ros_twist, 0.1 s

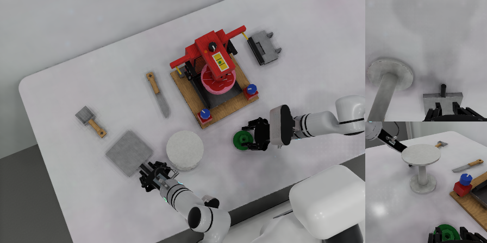R 297 -28 50, 32 56 -77, 87 -49 0, 39. L 334 261 53, 61 21 -77, -33 94 0, 26. Camera 124 261 1420, 21 -10 -97, -44 -90 0

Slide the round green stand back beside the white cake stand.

right_twist: {linear: {x: 0.008, y: 0.016, z: -0.030}, angular: {x: 0.00, y: 0.00, z: 0.00}}
right_gripper: {position: 0.040}
left_twist: {linear: {x: 0.000, y: 0.000, z: 0.000}, angular: {x: 0.00, y: 0.00, z: 0.00}}
left_gripper: {position: 0.026}
